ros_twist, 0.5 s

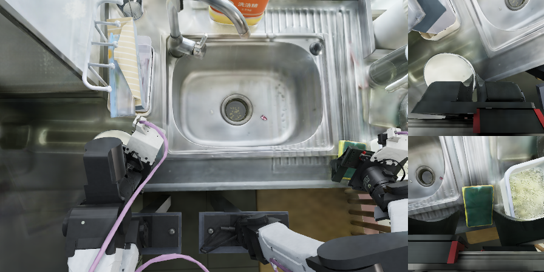R 160 -414 15, 62 -10 -78, -18 -98 -1, 87. L 159 129 53, 49 -14 -86, -44 -89 -10, 6. Camera 141 0 698, 13 -5 -99, 0 -100 5

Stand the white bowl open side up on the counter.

right_twist: {linear: {x: 0.004, y: -0.011, z: 0.001}, angular: {x: -0.05, y: -0.01, z: 0.00}}
right_gripper: {position: 0.083}
left_twist: {linear: {x: 0.000, y: -0.001, z: 0.000}, angular: {x: 0.00, y: 0.00, z: 0.00}}
left_gripper: {position: 0.000}
